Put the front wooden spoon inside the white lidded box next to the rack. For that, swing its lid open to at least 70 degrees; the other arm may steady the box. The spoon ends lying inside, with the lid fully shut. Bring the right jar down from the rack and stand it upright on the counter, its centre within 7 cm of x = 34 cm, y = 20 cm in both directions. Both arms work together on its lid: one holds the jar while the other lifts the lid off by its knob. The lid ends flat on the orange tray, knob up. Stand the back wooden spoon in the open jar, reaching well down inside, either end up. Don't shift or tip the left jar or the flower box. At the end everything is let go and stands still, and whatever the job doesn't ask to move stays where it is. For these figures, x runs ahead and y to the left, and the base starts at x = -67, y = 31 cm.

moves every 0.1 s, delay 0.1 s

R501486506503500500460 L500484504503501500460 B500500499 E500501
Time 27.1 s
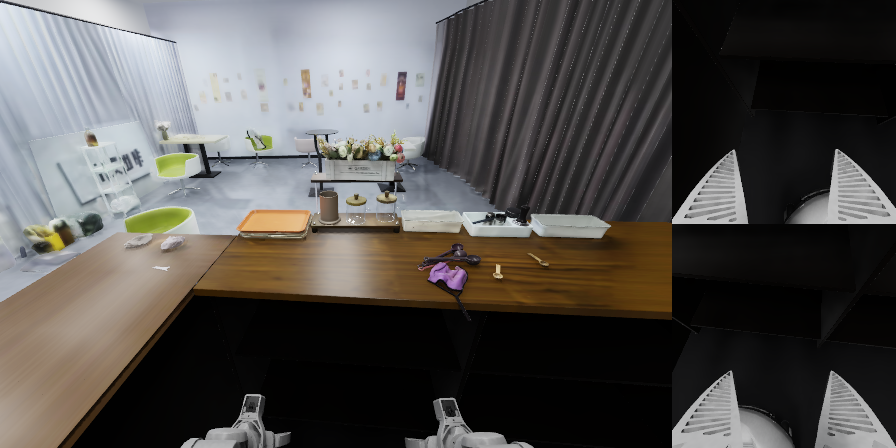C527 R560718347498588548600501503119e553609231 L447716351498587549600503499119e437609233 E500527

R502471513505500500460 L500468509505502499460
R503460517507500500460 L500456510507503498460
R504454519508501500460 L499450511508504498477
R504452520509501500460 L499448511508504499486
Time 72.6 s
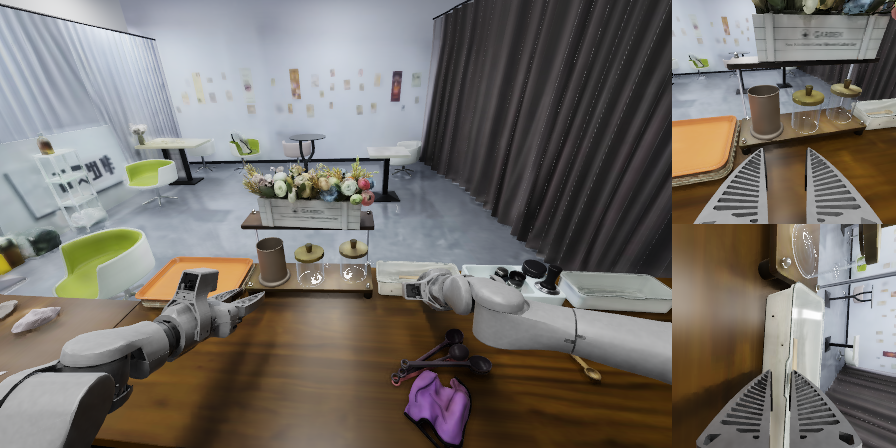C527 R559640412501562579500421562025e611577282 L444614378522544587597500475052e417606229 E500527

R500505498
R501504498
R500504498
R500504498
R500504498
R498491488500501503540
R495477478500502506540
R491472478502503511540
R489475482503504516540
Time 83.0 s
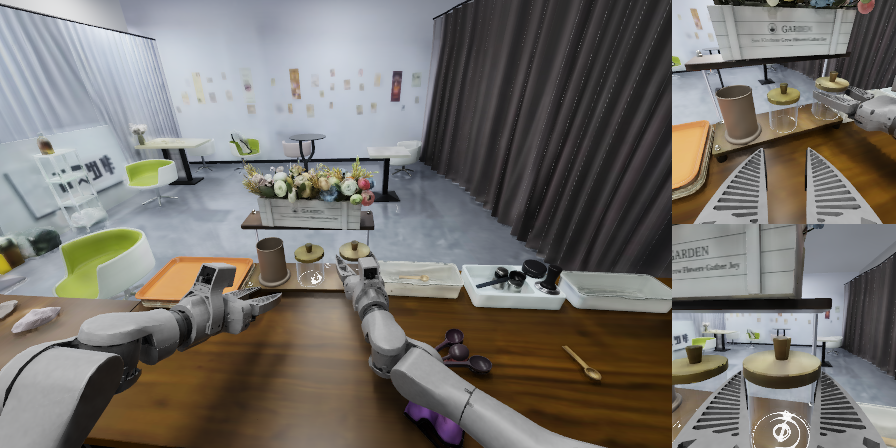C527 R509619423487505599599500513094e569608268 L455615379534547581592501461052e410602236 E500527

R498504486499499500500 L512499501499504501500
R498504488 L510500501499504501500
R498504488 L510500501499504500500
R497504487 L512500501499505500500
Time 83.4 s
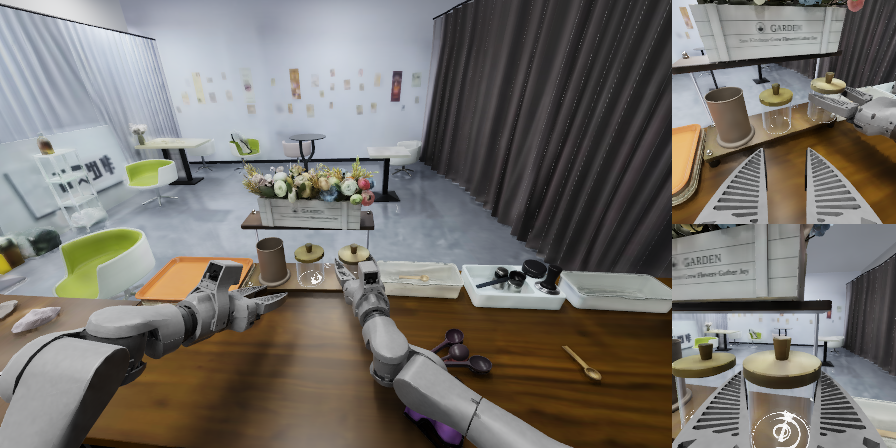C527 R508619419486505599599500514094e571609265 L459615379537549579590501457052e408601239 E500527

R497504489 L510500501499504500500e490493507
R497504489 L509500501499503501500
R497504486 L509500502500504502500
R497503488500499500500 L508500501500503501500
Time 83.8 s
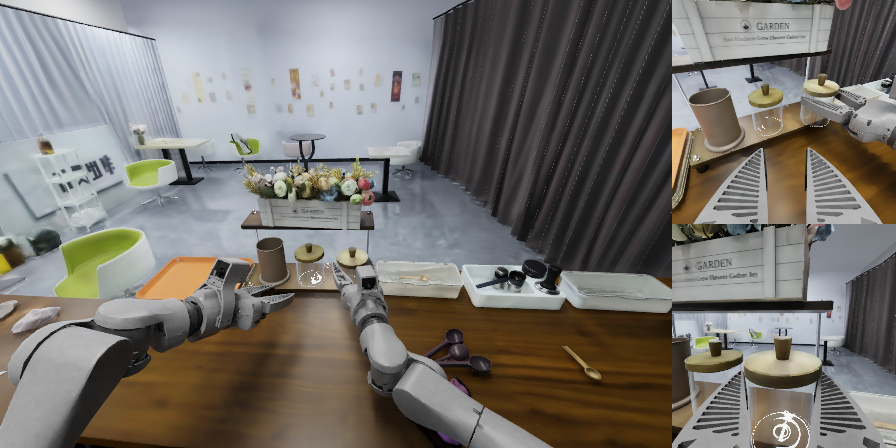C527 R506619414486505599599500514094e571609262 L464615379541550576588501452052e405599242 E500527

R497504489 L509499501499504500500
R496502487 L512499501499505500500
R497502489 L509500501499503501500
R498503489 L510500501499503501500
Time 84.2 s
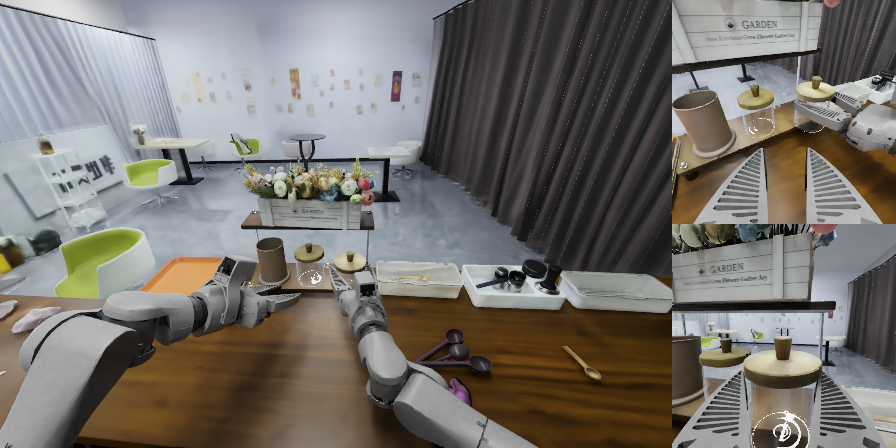C527 R504619410485505599599500515094e573610259 L467616379545551574585501447052e403598246 E500527

R497504487500499499500 L511499501499504500500e490491510
R497504488 L509499501500504500500e489490507
R498506489 L506500503500503502500
R497506487 L511500501499504501500
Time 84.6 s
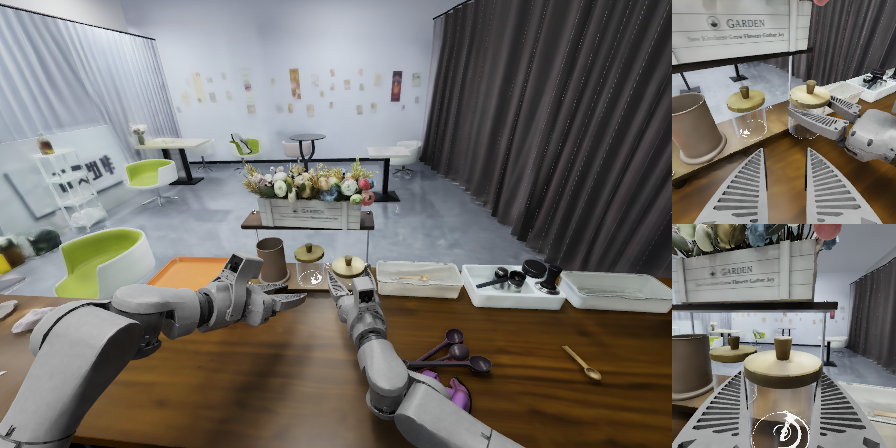C527 R503620406484505599599499517094e573610257 L472616379548552571582501443052e401596249 E500527

R497505489 L508499501499503500500
R497505489 L509499501499504500500
R497506488499499500500 L512500500499505501500e491489511
R497506490 L508499501500503501500e490489509
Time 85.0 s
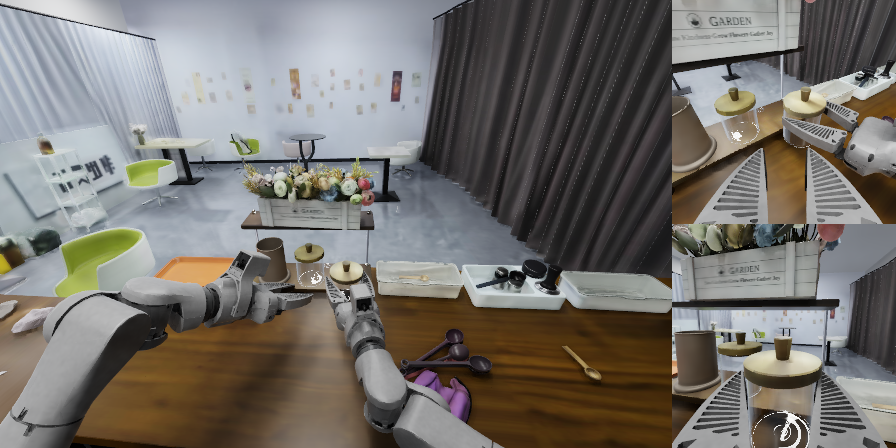C527 R501622402483505598599499517094e574611254 L476616379552553567579500438052e399593253 E500527

R498508490e498502490 L506499503500503501500
R496510488e496502488 L510500502499504501500
R497509490 L508498502500503501500
R498507491500499501500 L508498502500503500500
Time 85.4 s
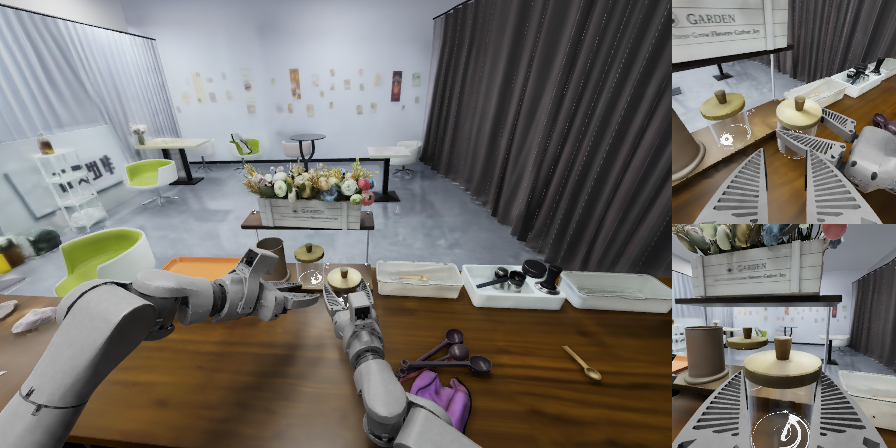C527 R500624398482505598598499518094e574611251 L479616380554554565576501435052e397590257 E500527

R497508490 L510500500499504500500
R497509490 L509499501499504500500e492488510
R498508491 L508498502500503501500e491487510
R498507492 L505499504500502502500
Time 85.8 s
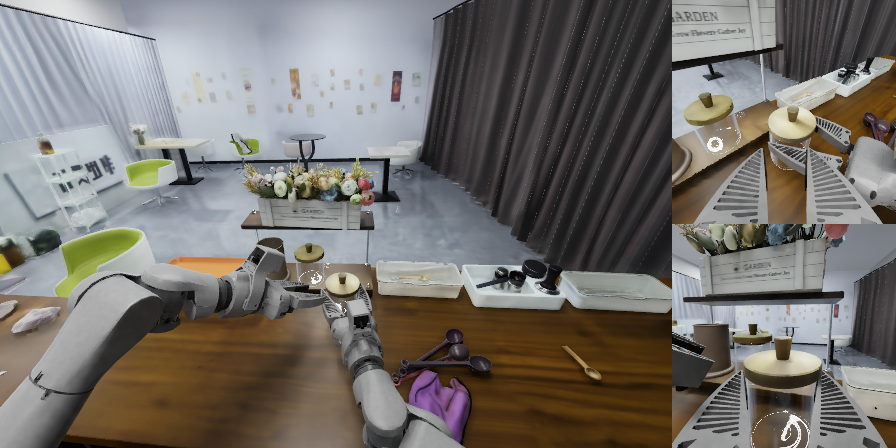C527 R499627395481505598598500519094e574612249 L483616380557555561573500432052e395588260 E500527

R498507492500499500500 L506498502500503501500
R499506493 L505499502
R499507493 L506499501500502500500
R498507494e496501492 L506499501500503500500e495491507
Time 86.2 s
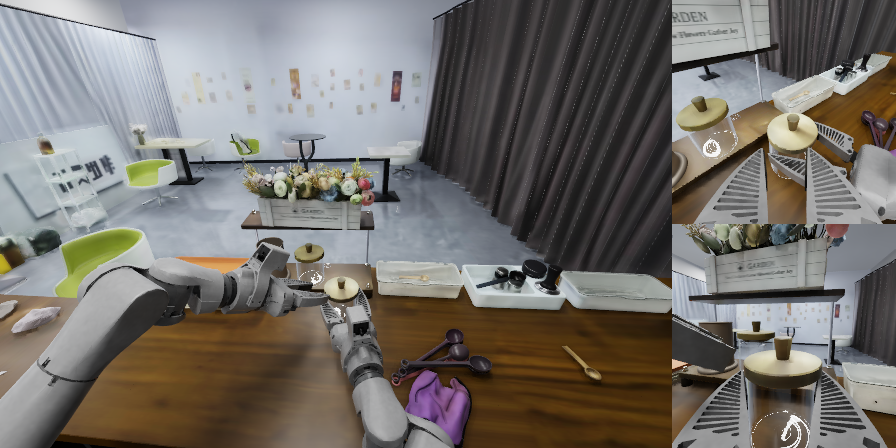C527 R498628392480505598598500520094e574612247 L486616380558556559571501429052e394585263 E500527

R499506494e496501492 L505498501e493489507
R500505495 L502498503500501501500
R500505496 L503499502
R500504497 L503499501500501500500
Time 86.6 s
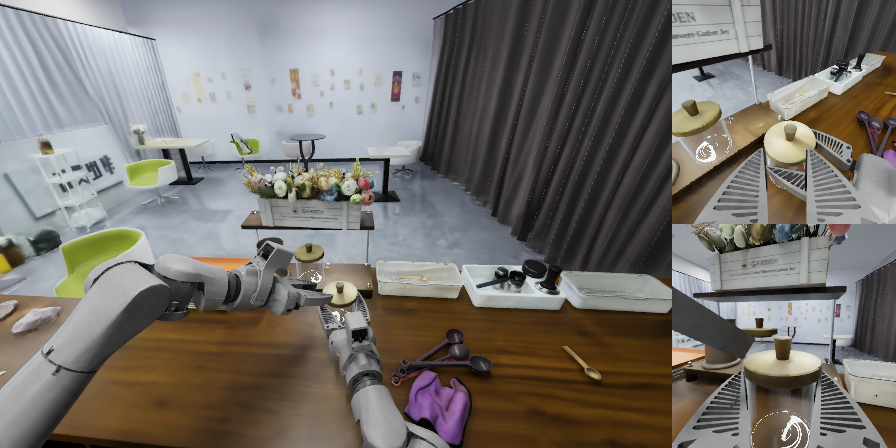C527 R497630390480505598598500520094e573612245 L488616380559557557569501428052e393582265 E500527

R500504497 L502500500e495492504
R499504497 L503500501500502500500e494490504
R500505498 L500500503
R500505498 L501499502
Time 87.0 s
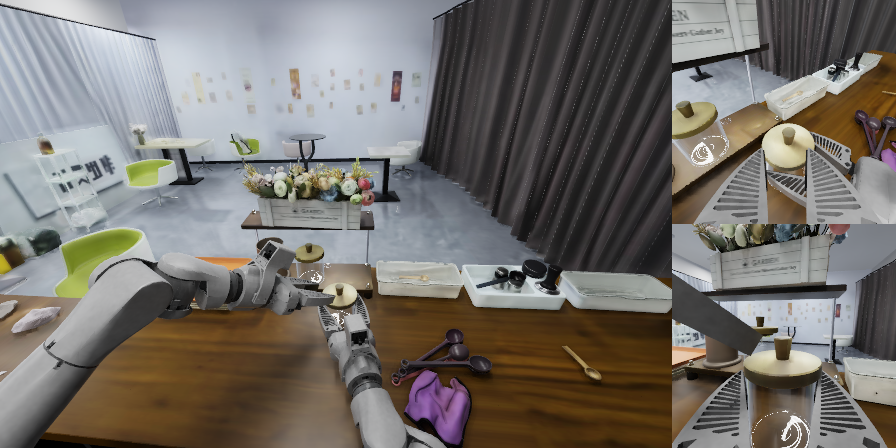C527 R497631390480505598598500520094e572612245 L489616380561557556568500426052e392581266 E500527

R500504498 L502499501500501500500
R500504498 L502499501e496492505
R500504498 L502499501e495491505
R500504498 L500499502500501501500
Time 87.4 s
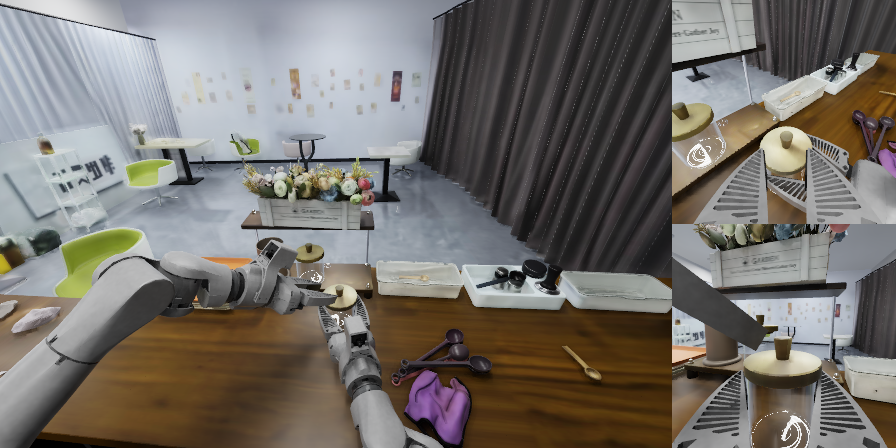C527 R497632389480505598598500520094e572612245 L490616380561557555567500426052e391579267 E500527

R500504499 L501499502
R500504499 L501498502
R500504498 L502499500
R500503498 L503500499499501500500
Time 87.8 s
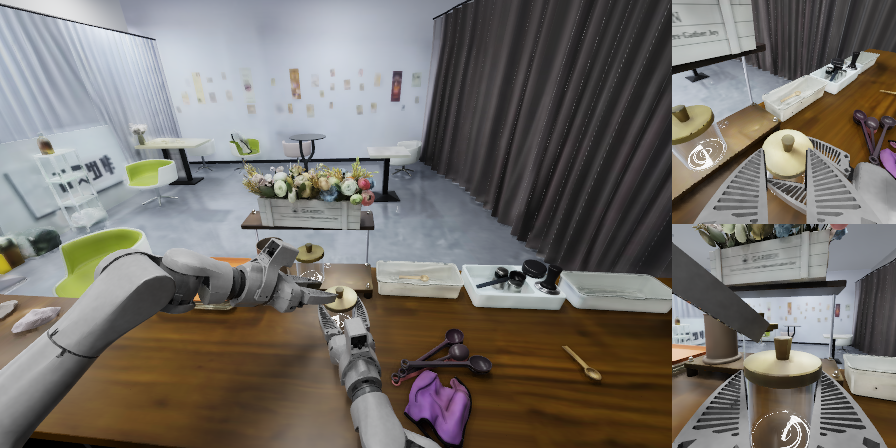C527 R497633389480505598598500520094e572612245 L490616381561557555566501425052e390577268 E500527

R500504498 L503500499e497492504
R499504498 L503499500e496491503
R499503498 L499499503
R500502499 L499499502
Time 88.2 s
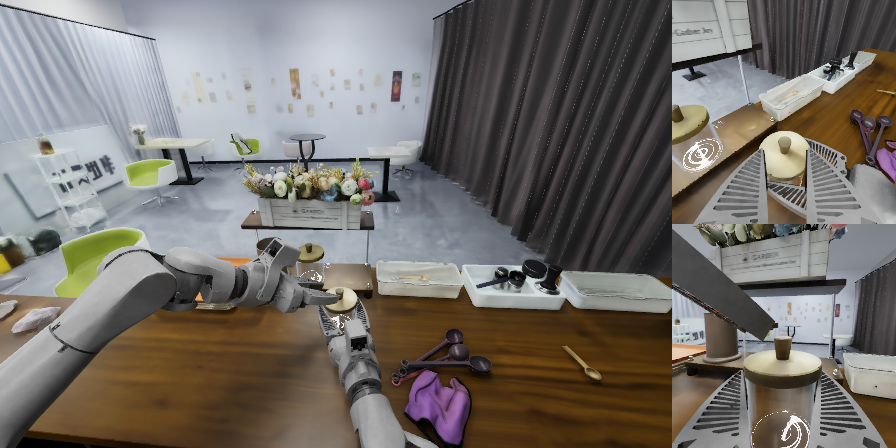C527 R497634389480505598598500520094e572612244 L491616380562558553566500424052e390576269 E500527

R500502499
R500502499
R500502499
R500502499
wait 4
L503503503
L506505505
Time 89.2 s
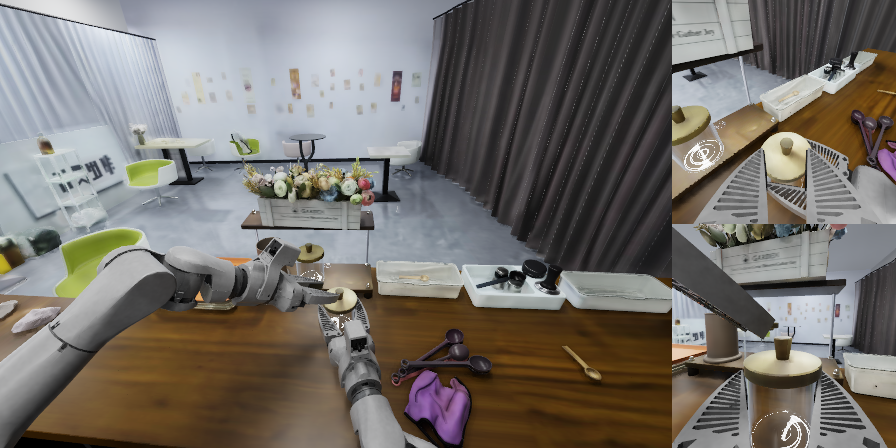C527 R497634389480505598598500520094e572612244 L492617380562558553565500424052e390575270 E500527

L506504506
L505503507501501500500
L505503506
L505502506
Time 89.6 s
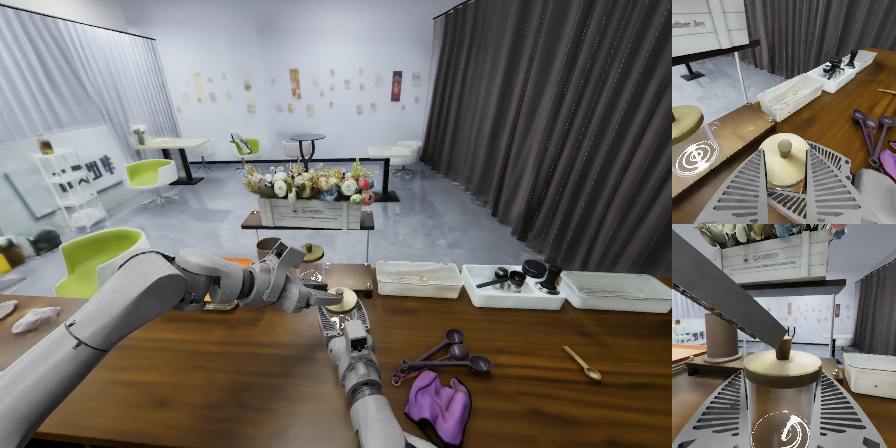C527 R497634389480505598598500520094e572612244 L494619382562558553565500424052e391576272 E500527

L505503505
L504502505
L503502505
L503502505
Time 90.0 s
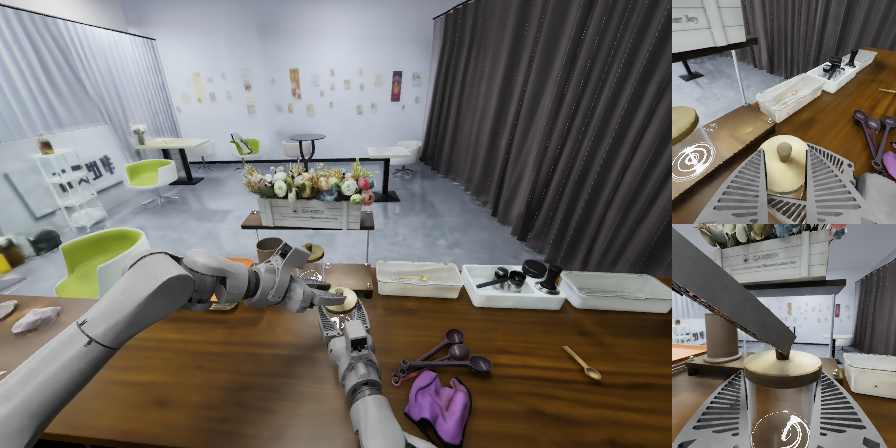C527 R497634389480505598598500520094e572612244 L496620383563558552564500424052e392576274 E500527

L503502504e500497503
L502501504e499497503
L501501504
L501501502
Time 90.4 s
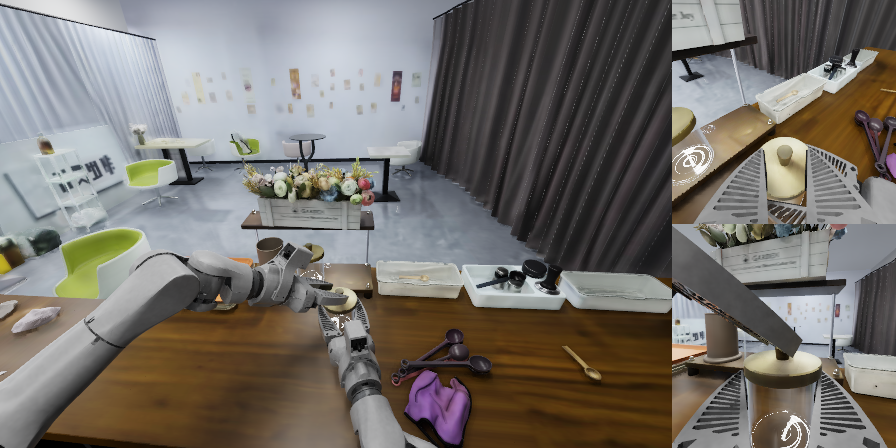C527 R497634389480505598598500520094e572612244 L497621385562558553565500424052e393576275 E500527

L502501502
L502501503
L501501503
L501501503
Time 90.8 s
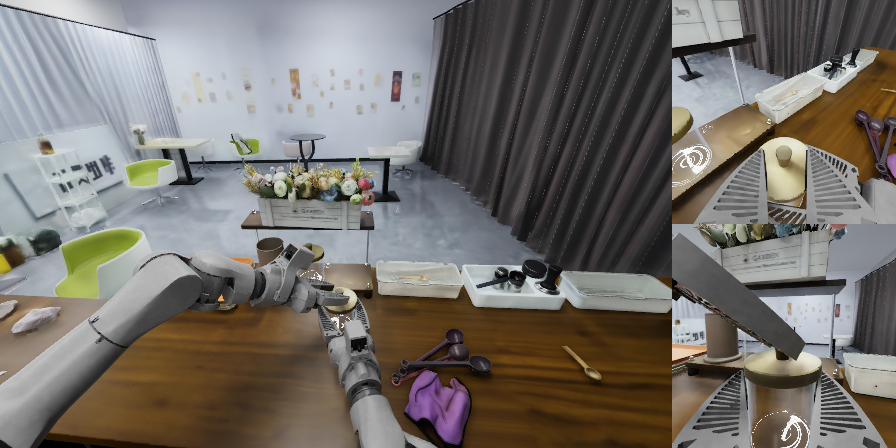C527 R497634389480505598598500520094e572612244 L498622385563558553565500424052e393576276 E500527

L501501503
L502501503
L502501503
L501501503
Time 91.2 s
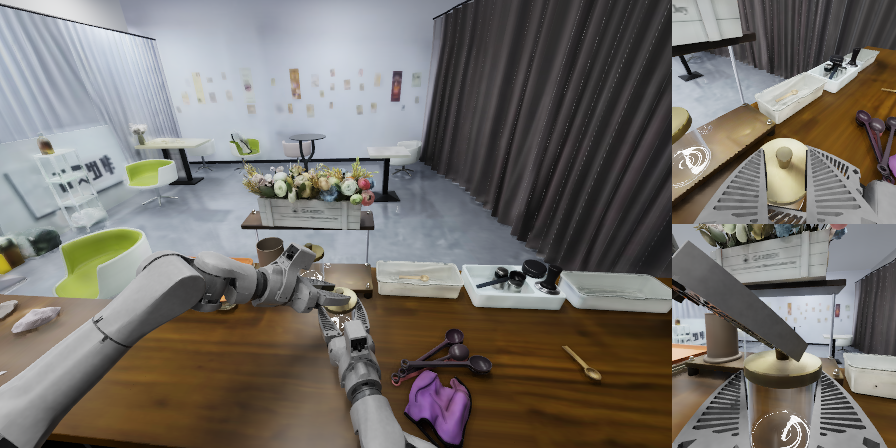C527 R497634389480505598598500520094e572612244 L499622385563558553565500424052e393576276 E500527

L501500503
L501501503
L501501503
L501501502
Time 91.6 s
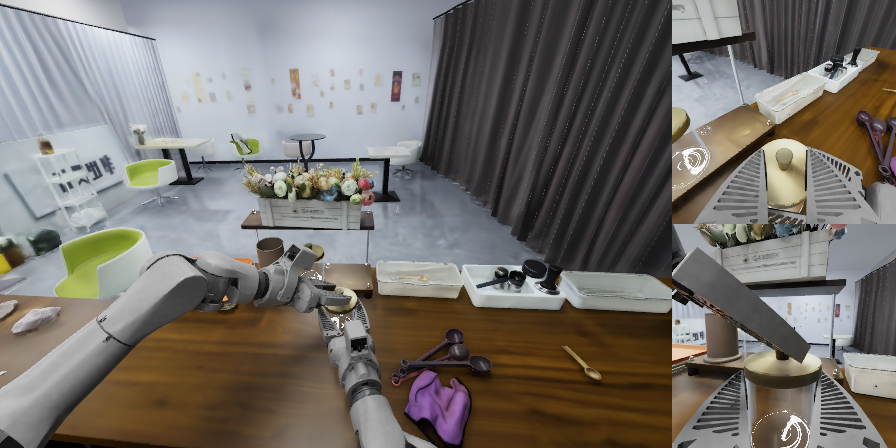C527 R497634389480505598598500520094e572612244 L499623386562558553565500424052e394577277 E500527

L501500502
hold
hold
hold
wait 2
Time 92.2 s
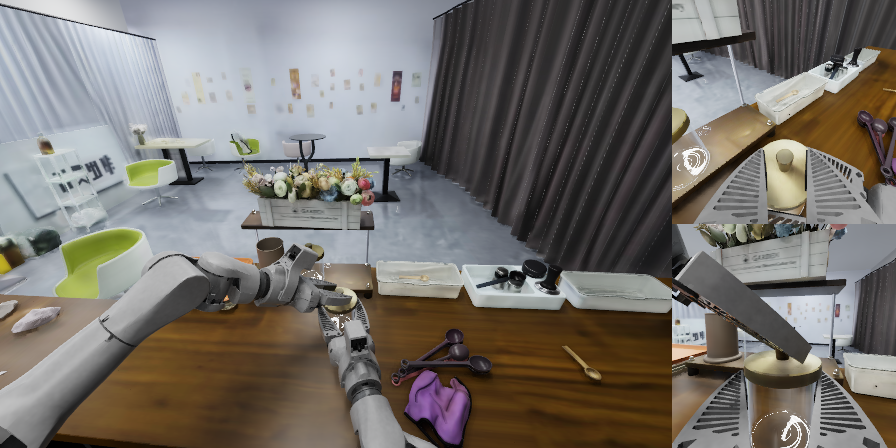C527 R497634389480505598598500520094e572612244 L500623386562558553565500424052e394577277 E500527

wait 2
L500500500500500500495
L500500500500500500495
L500500500500500500490
L500500500500500500490
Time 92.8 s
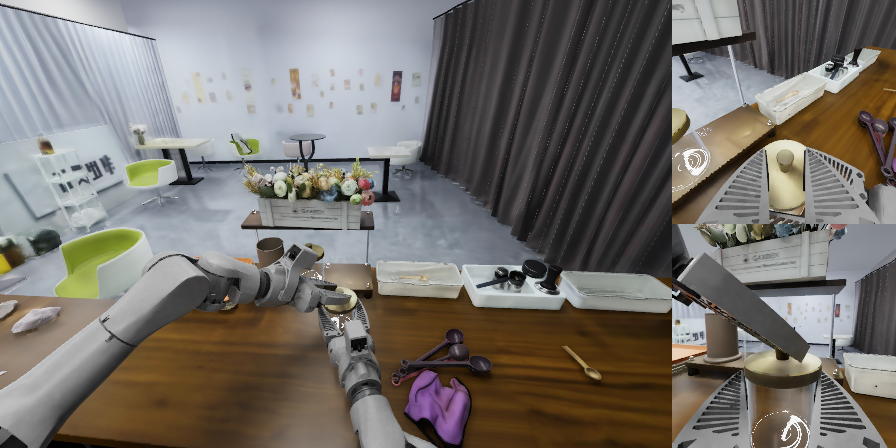C527 R497634389480505598598500520094e572612244 L500623387562558553565500424043e394577277 E500527

L500500500500500500490
L500500500500500500490
L500500500500500500490
L500500500500500500490
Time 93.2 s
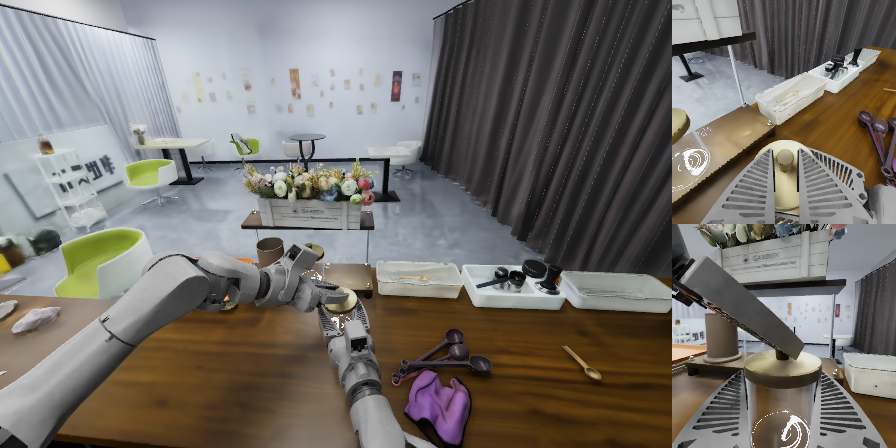C527 R497634389480505598598500520094e572612244 L500623387562558553565500424028e394577277 E500527

L500500500500500500490
L500500500500500500490
L500500500500500500495
L500500500500500500495
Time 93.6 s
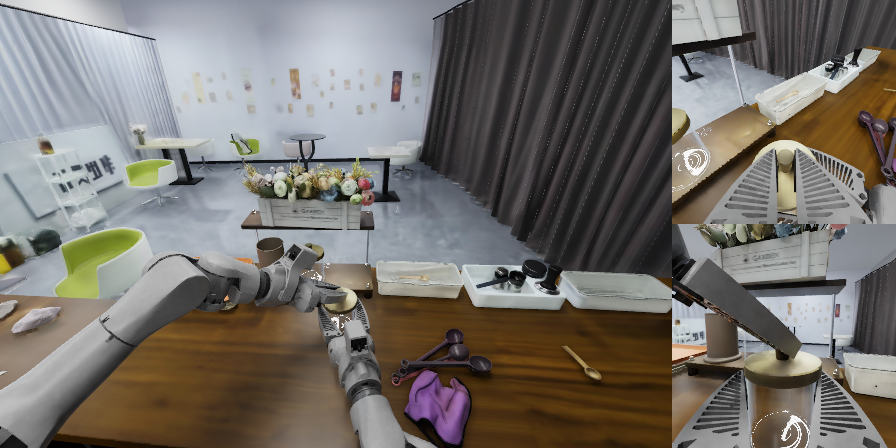C527 R497634389480505598598500520094e572612244 L500623387562557553565500424022e394577277 E500527

L499489499500499500495
L498477499500499500505
L488469492500495500500
L476465487500490500500
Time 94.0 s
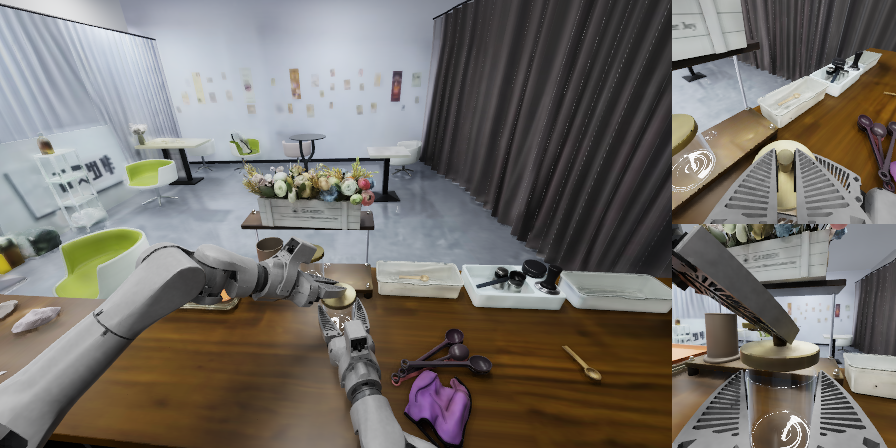C527 R497634389480505598598500520094e572612244 L496614387560557556568501427022e394578276 E500527

L472472479499487500500
L472475476498487500500e501513483
L473475475498487499500e490496486
L463469481500485501500
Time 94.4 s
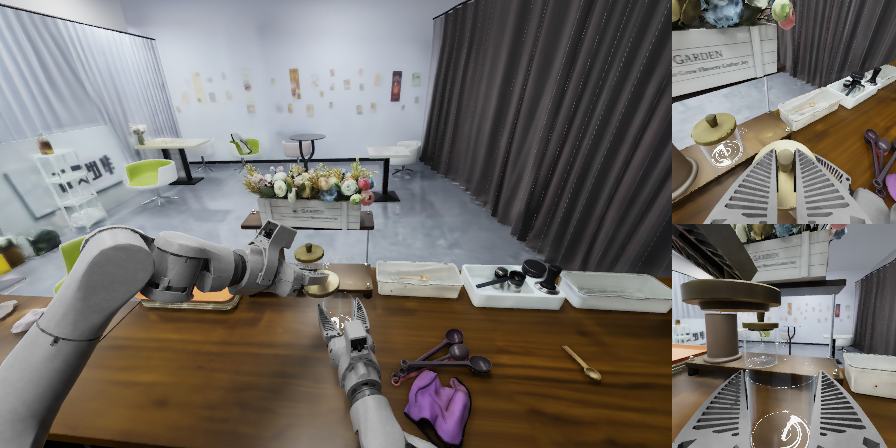C527 R497634389480505598598500520094e572612244 L486601380550557566580499440022e393580270 E500527

L463472484500486501500
L466474484500487501500e472465484
L480486491500492501500e476468488
L490499498500497502500
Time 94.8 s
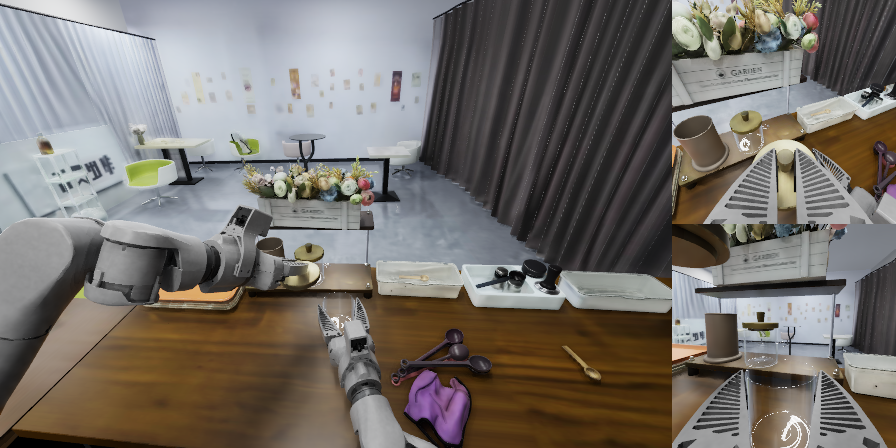C527 R497634389480505598598500520094e572612244 L474591375538556573589500454022e388575266 E500527

L499503499
L501502498
L500502499
L500502499
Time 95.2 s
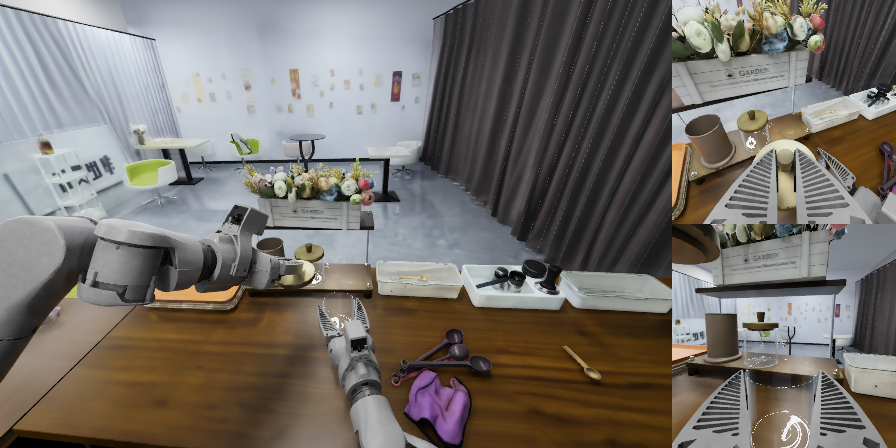C527 R497634389480505598598500520094e572612244 L474591375538557573589500454022e386572265 E500527

L501502499
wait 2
L496502505499498499500e499498502
L484506520498494498500e499498503
L465512541497487495500e500498504
L445518558497480494500e501498504
L426528566497476494500e501498505
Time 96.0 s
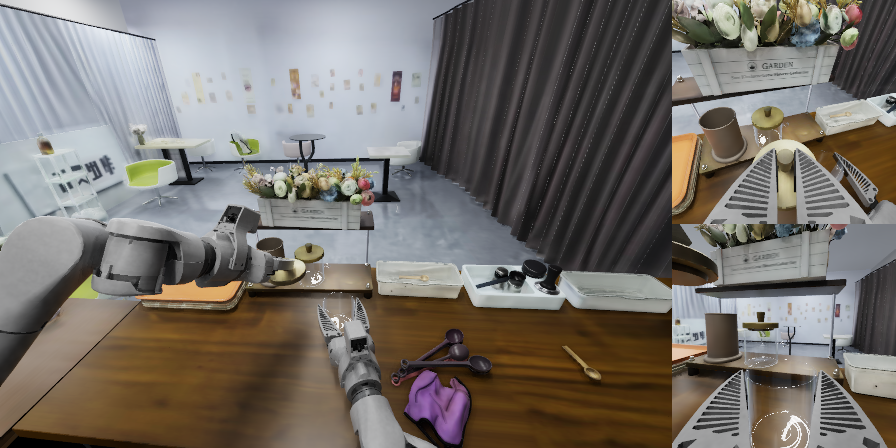C527 R497634389480505598598500520094e572612244 L461597388529558576595494469022e386571266 E500527

L408535568498474495500e501498505
L395542562499473497500e501498505
L387545552499474500500e501498506
L385544539500476503500e501498506
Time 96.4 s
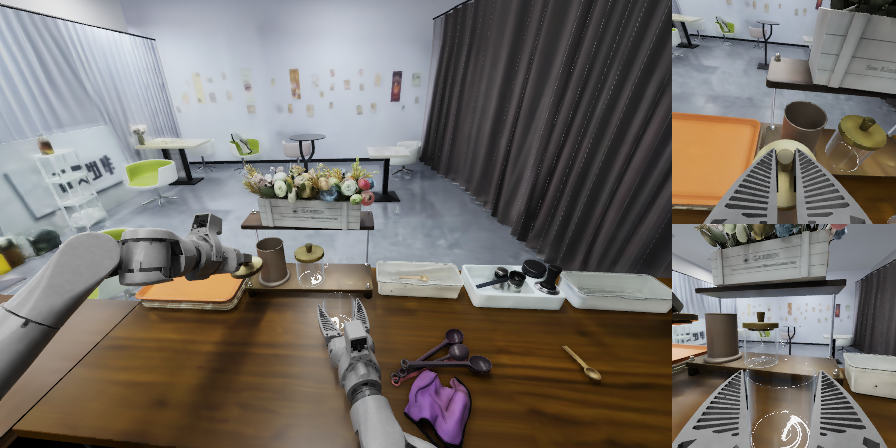C527 R497634389480505598598500520094e572612244 L421615412502560580599490505022e386571267 E500527

L391539526501479506500e501498505
L406532514501483507500e501499504
L428522507501487506500e501499504
L456512504501493504500e500499503
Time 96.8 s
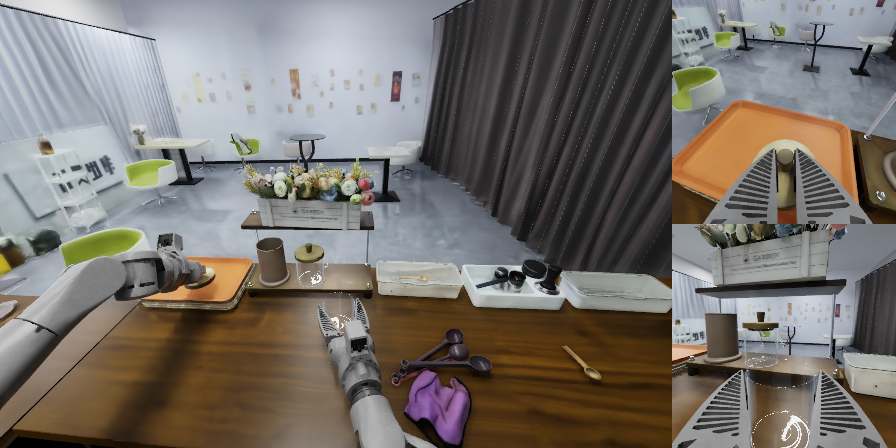C527 R497634389480505598598500520094e572612244 L383629418477558578596499529022e386570269 E500527

L481502503501497501500e500499502
L494498502
L498497502
L499497502
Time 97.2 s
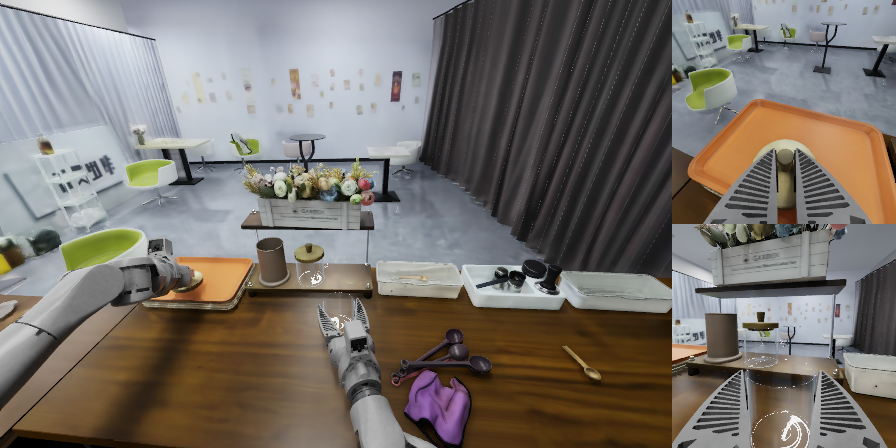C527 R497634389480505598598500520094e572612244 L379630419475558578595500531022e387570269 E500527

L499497502
L499497502
L499498501
hold
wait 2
